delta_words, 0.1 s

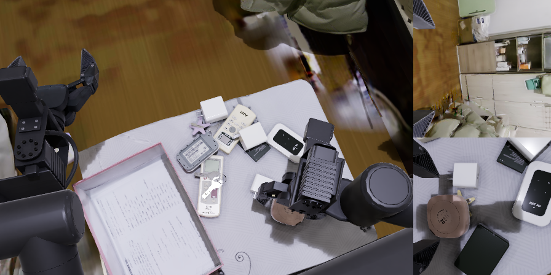R 174 851 109, -3 100 -6, 95 1 -30, 89. L -275 637 365, -13 28 95, 99 -1 13, 108. Camera 905, 0 95 30, 100 0 0

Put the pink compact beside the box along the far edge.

R right 6 down 22 near 1 ccw 1 close 1
